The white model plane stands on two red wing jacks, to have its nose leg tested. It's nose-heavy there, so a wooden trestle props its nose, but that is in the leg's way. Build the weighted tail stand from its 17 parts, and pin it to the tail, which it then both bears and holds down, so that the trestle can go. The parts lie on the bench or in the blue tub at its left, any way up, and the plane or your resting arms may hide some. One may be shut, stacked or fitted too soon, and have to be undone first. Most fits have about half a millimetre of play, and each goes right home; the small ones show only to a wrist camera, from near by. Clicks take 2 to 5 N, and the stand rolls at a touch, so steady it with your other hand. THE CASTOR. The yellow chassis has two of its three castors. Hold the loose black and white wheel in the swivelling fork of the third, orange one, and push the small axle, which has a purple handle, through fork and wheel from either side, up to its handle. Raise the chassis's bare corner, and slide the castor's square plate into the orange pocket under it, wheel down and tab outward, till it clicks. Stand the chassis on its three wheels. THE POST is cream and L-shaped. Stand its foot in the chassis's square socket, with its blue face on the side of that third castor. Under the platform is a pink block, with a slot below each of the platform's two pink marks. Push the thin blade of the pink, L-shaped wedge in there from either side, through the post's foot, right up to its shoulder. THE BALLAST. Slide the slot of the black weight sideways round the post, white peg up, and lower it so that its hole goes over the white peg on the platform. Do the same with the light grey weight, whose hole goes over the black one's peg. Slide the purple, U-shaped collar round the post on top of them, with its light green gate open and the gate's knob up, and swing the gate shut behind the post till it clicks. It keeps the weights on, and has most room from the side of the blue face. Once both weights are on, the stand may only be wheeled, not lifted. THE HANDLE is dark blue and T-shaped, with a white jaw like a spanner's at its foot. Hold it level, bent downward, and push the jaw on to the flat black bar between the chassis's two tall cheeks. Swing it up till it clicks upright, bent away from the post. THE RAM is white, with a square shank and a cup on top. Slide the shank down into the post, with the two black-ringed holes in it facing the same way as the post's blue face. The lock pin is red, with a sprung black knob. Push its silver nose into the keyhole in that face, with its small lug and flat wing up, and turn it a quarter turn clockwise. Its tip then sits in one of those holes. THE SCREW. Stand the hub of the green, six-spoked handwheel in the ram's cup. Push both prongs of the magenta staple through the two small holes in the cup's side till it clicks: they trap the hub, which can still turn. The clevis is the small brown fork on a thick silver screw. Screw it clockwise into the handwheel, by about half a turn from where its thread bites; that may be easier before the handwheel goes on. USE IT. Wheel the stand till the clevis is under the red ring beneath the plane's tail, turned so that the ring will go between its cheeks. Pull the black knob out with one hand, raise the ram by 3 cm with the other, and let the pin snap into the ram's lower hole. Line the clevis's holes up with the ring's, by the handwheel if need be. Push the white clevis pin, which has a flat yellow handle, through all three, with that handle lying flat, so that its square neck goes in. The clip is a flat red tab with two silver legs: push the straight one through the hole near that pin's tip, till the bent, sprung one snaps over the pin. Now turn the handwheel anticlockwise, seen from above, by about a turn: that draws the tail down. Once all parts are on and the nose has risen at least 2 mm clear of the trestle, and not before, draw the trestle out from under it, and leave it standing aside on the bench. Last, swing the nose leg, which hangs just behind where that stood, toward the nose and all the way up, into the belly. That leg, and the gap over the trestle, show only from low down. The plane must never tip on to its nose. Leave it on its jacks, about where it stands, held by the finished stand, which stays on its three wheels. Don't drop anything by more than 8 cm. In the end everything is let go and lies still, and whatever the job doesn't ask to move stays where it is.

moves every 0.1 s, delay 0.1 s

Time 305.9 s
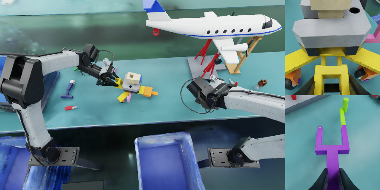C560 R581663341538576552588486455013 L470658358584551481477502403032

R450480515499471508490 L500501497
R450479516499471508490 L500501497
R453479517500470507490 L500501497
R455478519501470507490 L500501497
R459478519502470506490 L500501497
